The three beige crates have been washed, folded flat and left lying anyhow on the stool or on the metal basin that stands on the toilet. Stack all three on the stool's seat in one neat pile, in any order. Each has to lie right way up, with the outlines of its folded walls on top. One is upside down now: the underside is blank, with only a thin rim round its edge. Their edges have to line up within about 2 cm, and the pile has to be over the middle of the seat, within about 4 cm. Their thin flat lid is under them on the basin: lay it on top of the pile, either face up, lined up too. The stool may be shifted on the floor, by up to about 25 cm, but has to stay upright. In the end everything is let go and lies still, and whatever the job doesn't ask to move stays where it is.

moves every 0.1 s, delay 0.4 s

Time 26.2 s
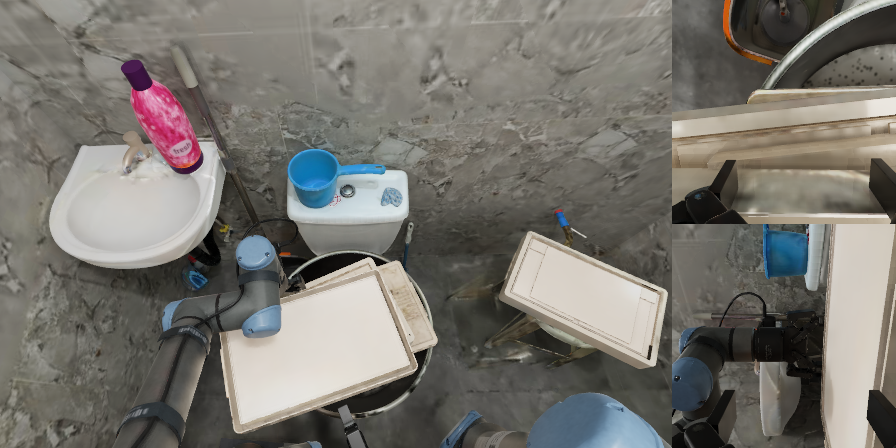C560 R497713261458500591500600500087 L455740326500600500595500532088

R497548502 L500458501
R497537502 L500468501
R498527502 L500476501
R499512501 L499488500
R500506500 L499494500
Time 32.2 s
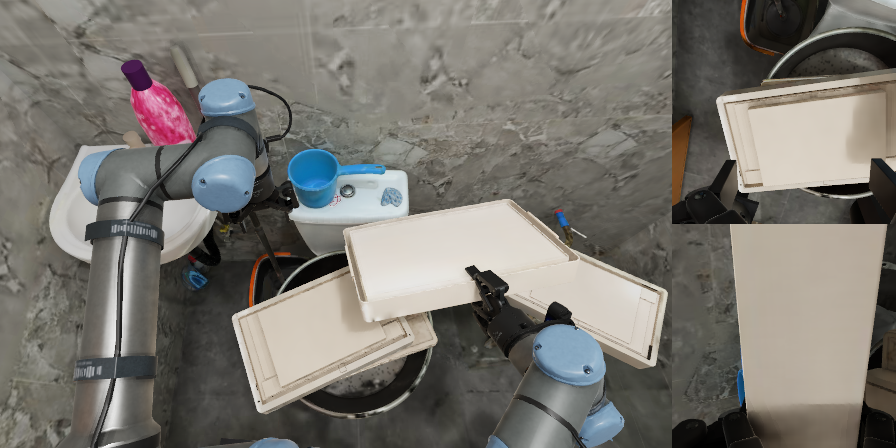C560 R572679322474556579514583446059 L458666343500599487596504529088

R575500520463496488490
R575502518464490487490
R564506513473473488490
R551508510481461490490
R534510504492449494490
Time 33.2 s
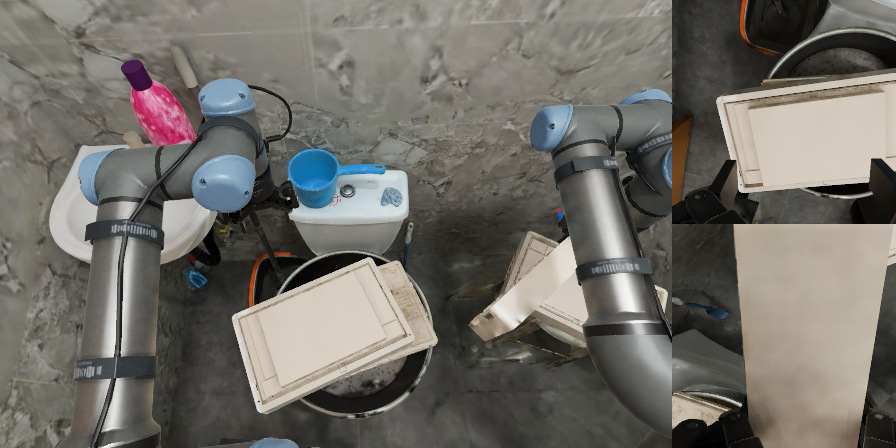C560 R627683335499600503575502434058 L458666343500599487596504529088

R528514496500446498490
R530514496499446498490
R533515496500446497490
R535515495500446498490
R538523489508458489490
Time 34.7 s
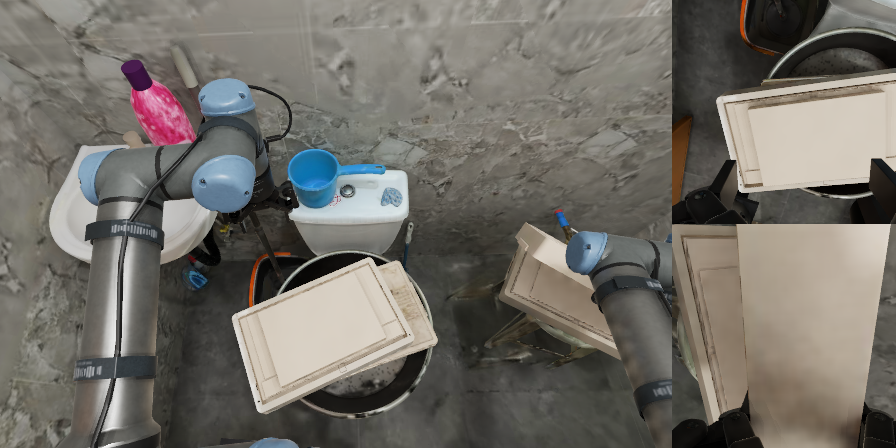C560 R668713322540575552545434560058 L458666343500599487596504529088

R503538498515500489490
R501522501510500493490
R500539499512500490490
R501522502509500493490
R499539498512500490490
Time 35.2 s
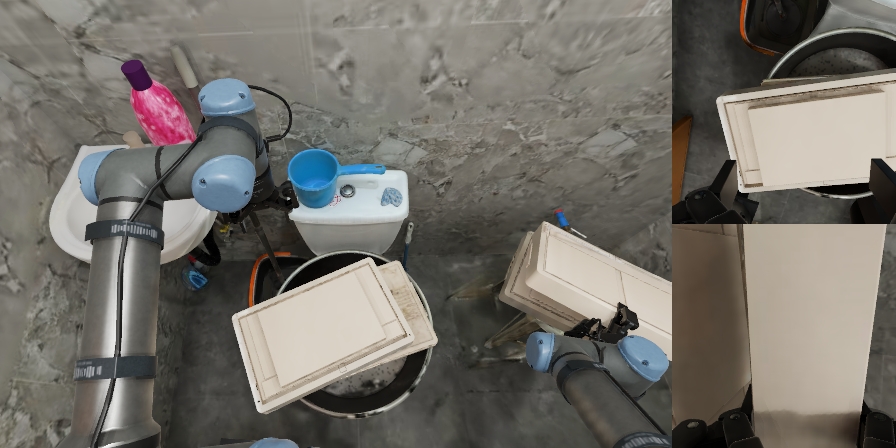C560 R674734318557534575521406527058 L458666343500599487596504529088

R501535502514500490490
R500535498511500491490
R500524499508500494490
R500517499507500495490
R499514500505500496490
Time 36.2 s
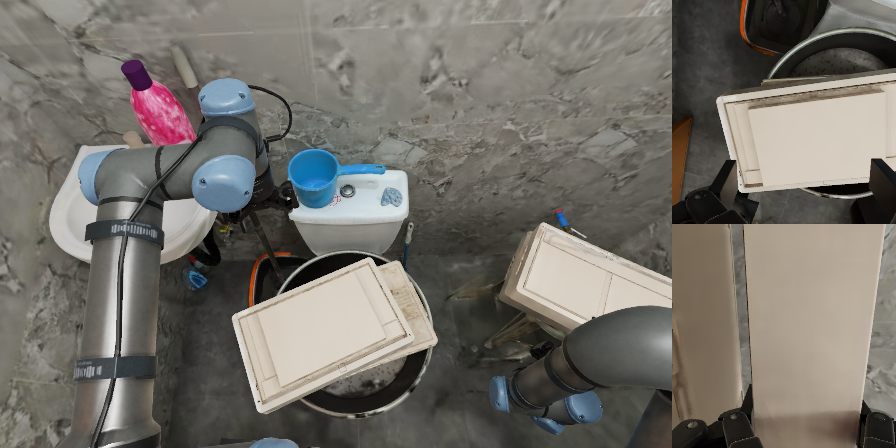C560 R674759317560500580500400500058 L458666343500599487596504529088

R500498501
hold
hold
hold
hold
R501507499
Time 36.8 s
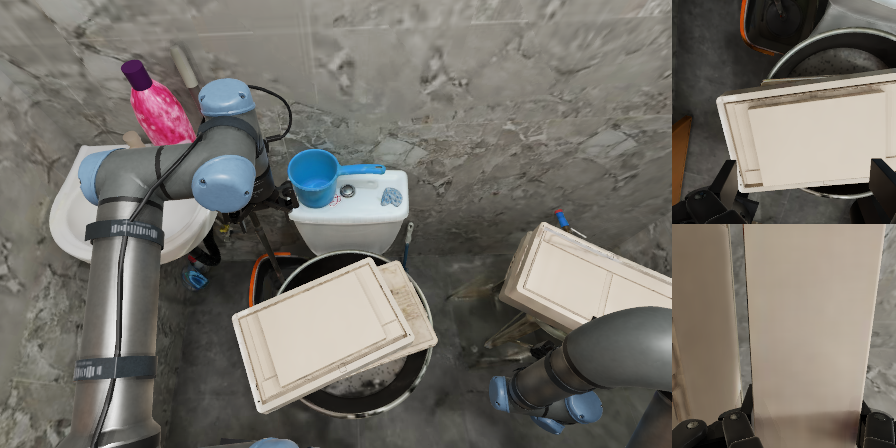C560 R674758317560500580500400500058 L458666343500599487596504529088

R501514499500499500490
R502522498
R502525498
R502525498
R501523499
R500520499
R500520499
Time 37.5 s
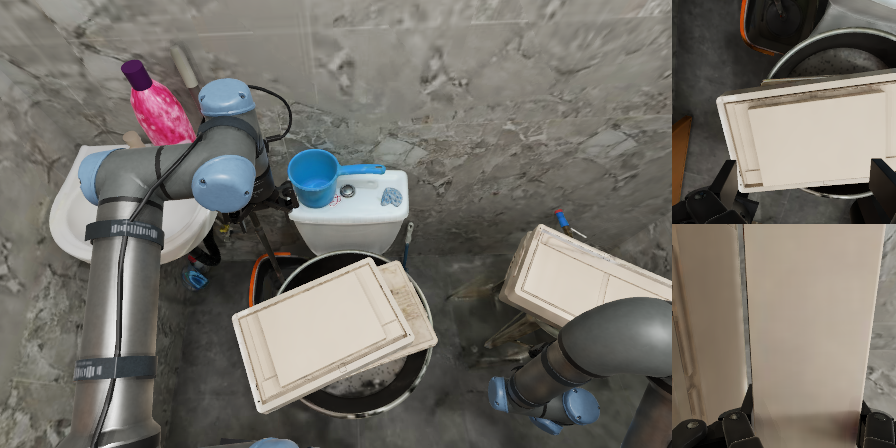C560 R675764317560499580500400500058 L458666343500599487596504529088

R500518499
R500517500
R500510500
R500506499
R500502499
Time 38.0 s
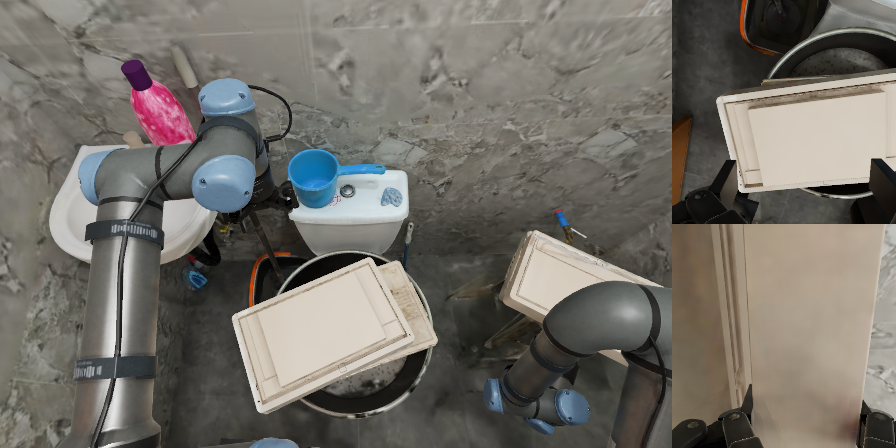C560 R675773317560500580500400500058 L458666343500599487596504529088

R500502499
R500502499
R500501499
hold
hold
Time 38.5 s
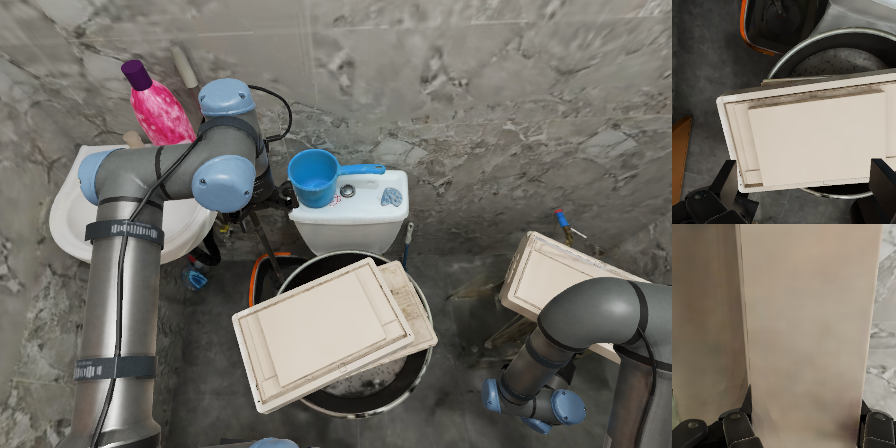C560 R675776317560499580499400499058 L458666343500599487596504529088

hold
R500500499500499500514
R499500498500499500512
R496500494500499500512
R492500490500500500506
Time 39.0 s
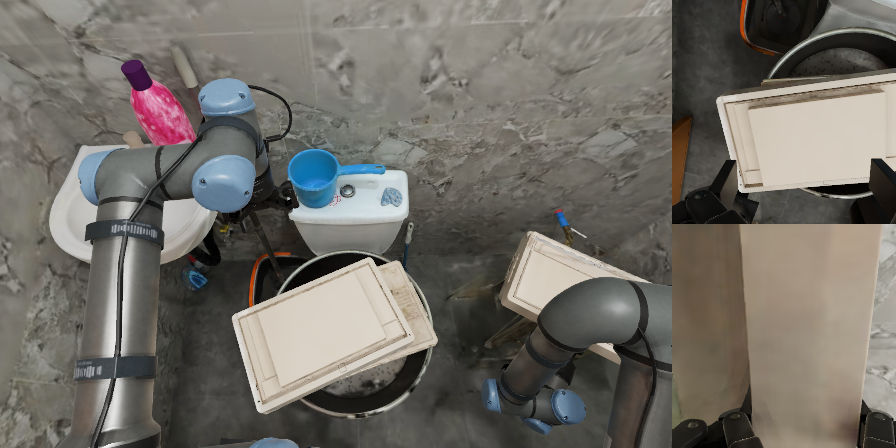C560 R675776317560500580500400500058 L458666343500599487596504529088

R486501482
R482501478
R484501479
R488501485
R494501492
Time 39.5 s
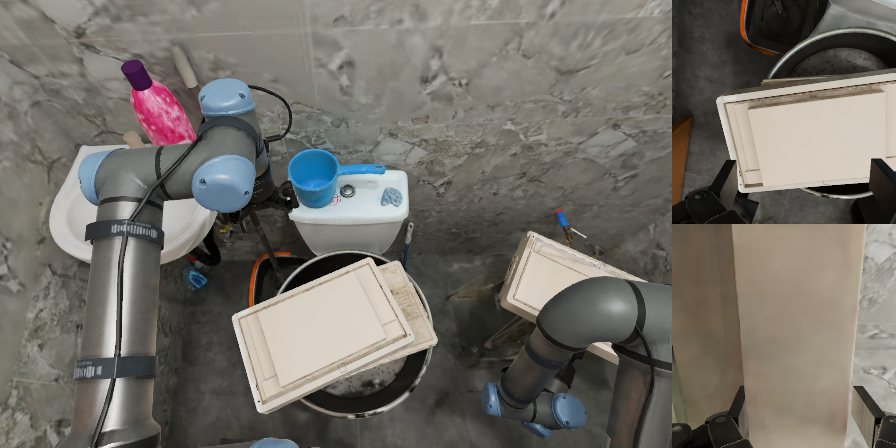C560 R673776314559500581500400500070 L458666343500599487596504529088

R497501497
hold
hold
hold
hold
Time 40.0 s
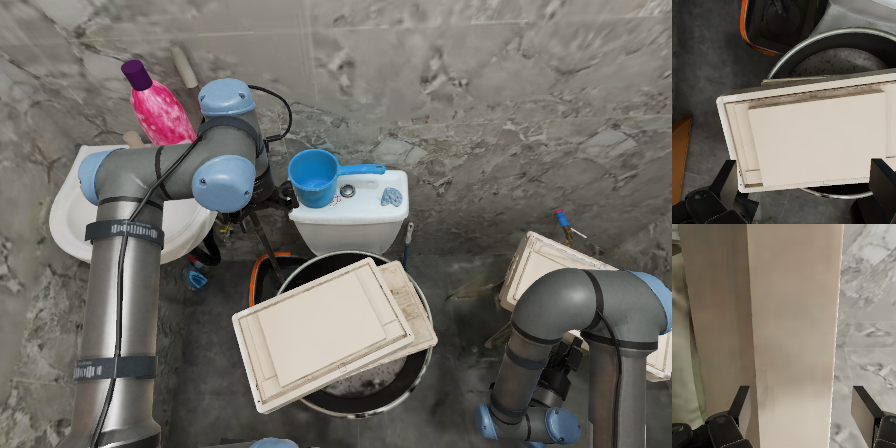C560 R668776307559500581500400500070 L458666343500599487596504529088

R504495498
R509489496
R517483496
R520481499
R519487509
R515493517
R513499522
R513499522
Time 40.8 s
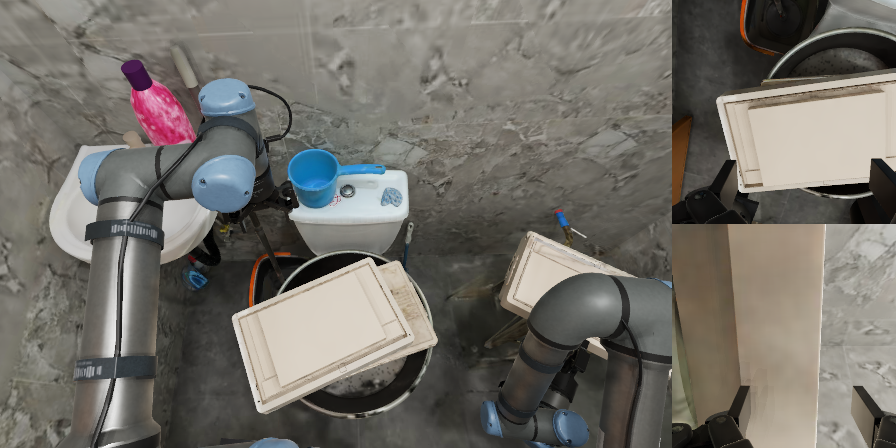C560 R672772306559500581500400500070 L458666343500599487596504529088

R511499520
R510499518
R506498510
R503498505
hold
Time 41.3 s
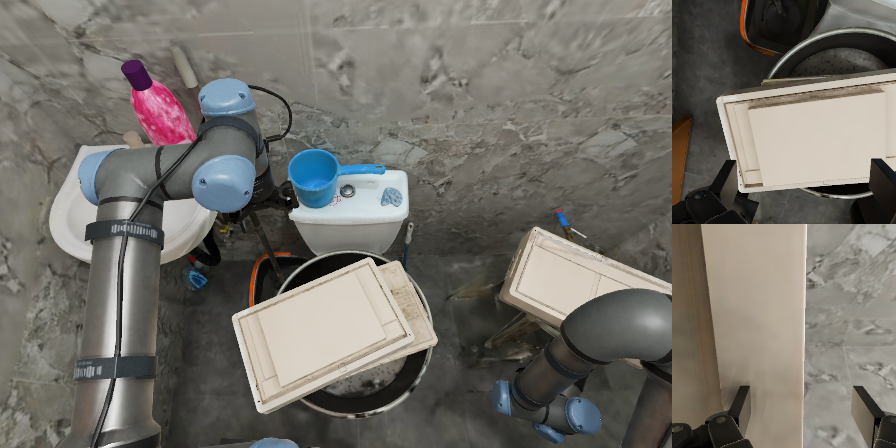C560 R678770314559500581500400500070 L458666343500599487596504529088

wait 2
R495495494 L500505501
R491491488 L501509501
R476479487500497500500 L501513501
R466471492500494500500 L502512500500499500500
R451460506500487500505 L501512500
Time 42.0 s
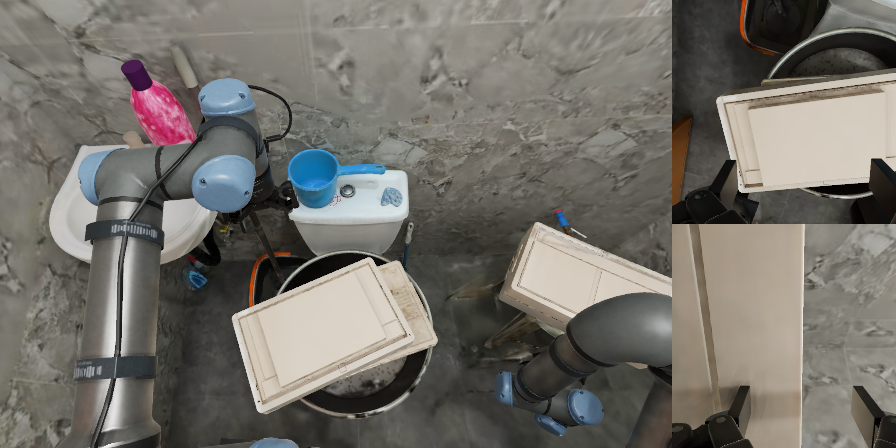C560 R680769317559500581500400500070 L458666343500599487596504529088

R446456518500484500505 L502511500
R441453526500481500510 L502515501501499500500
R440453526500482500506 L503519501
R441453525500481500511 L503523501502498500500
R440452526500481500506 L503524502
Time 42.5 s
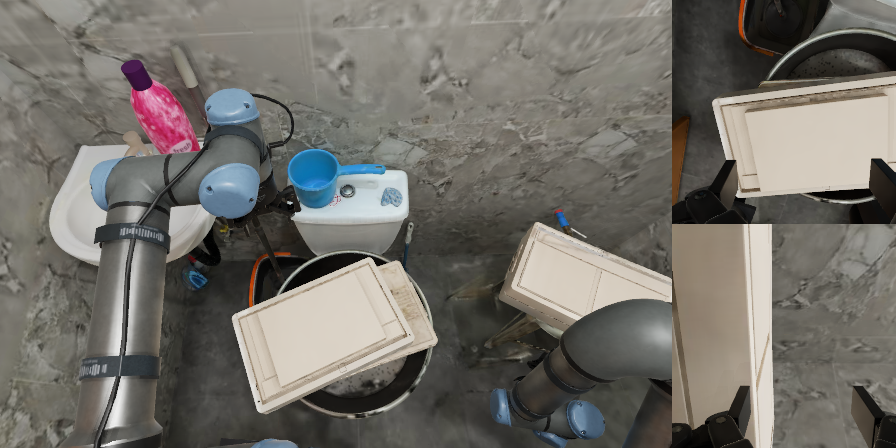C560 R667758314551500586500400500073 L459672343500599487595504529088

R440453525500481500507 L503527502502498500500
R438454525500482500500 L503528502
R435457520500482500500 L503531501502498500500
R433460517499482500500 L504530502
R429465511499482500500 L504532502502498500500
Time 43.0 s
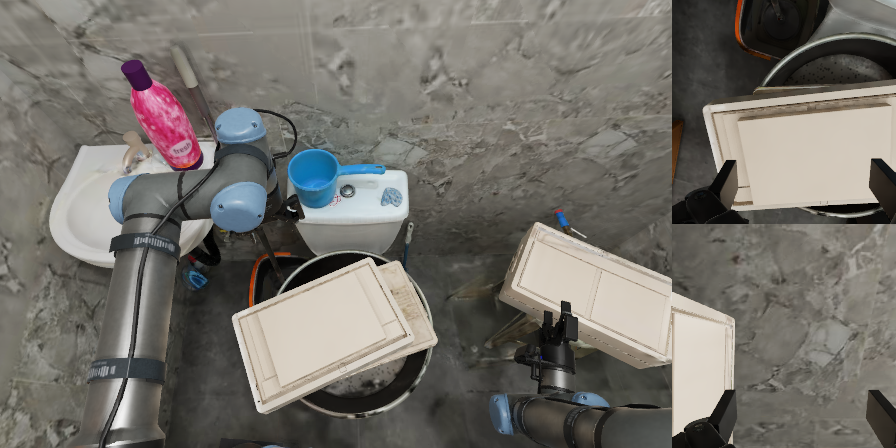C560 R637734327521500598500400500087 L460682344500599489595504531088

R427468508498482500500 L504531502502498500500
R424474501498483500500 L503532502502498500500
R424477498497484499500 L503532502502498500500
R422485491497485499500 L504532502
R422488488497486499500 L504532502501498500500
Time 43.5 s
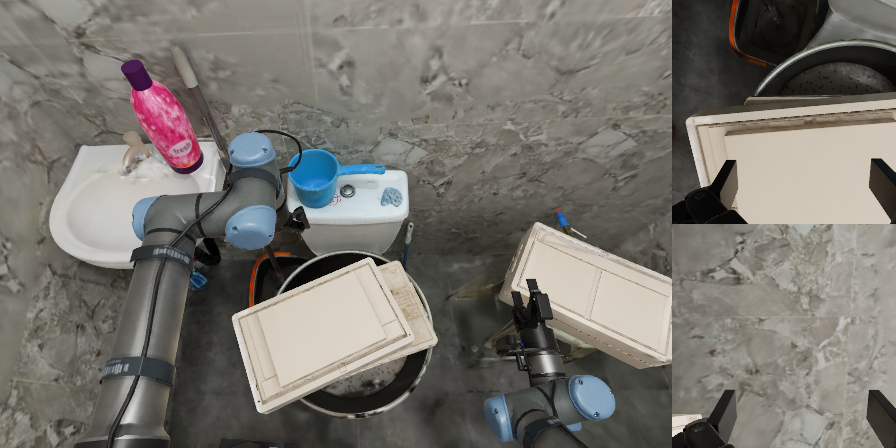C560 R610719333495501600499400501087 L461695345500600491594503534088

R421494483497487499500 L504532502501498500500
R423496480496488499500 L503532502502498500500
R423497479496488499500 L504532502502498500500
R423497479496488499500 L504532502
R423500478496488498500 L504532502501498500500
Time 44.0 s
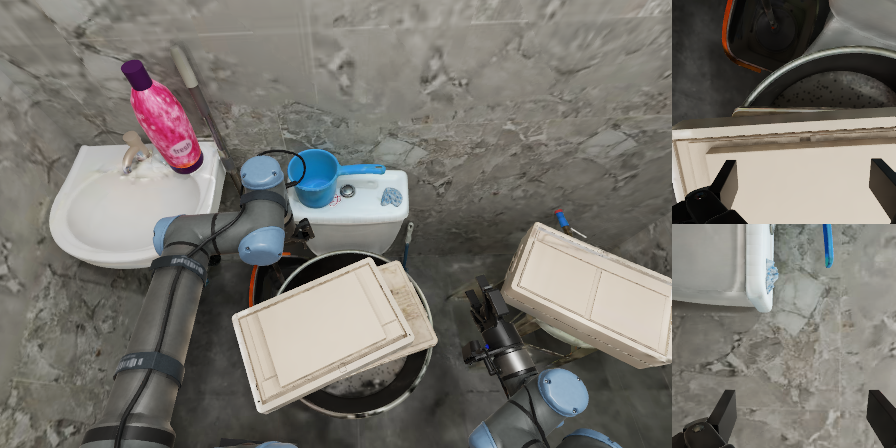C560 R575710329472506596497400505087 L463709346500600494593502536088

R424502476496488498500 L503531502502498500500
R426508471495489497500 L503529502
R428512467494489497500 L503527501501499500500
R435522460493491496500 L503524501501499500500
R442529456493493496500 L503522501
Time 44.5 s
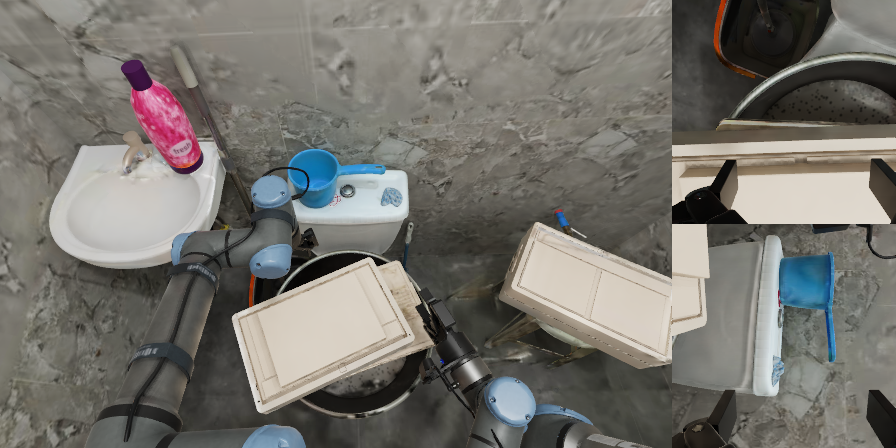C560 R540709319454512588494401511087 L464724347500600496592501539088

R457541450493496495500 L502517501501499500500
R468546448492498495500 L502514501
R480546451493499495500 L501512501501499500500
R484541457494500495500 L502512501
R490530469496500496500 L501512500
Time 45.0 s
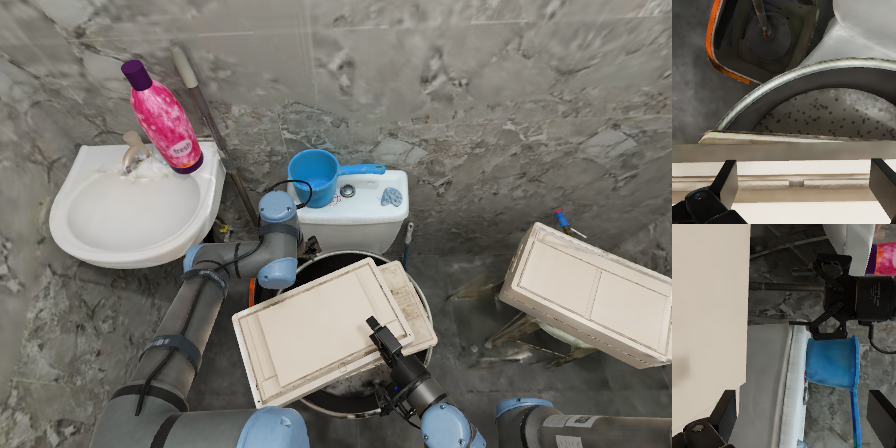C560 R511718302443523579487403519087 L465735348500600499591500541088

R492522478497500497500 L502512500500499500500
R496510490 L501508500
R498504495 L501504500
R500500500
hold
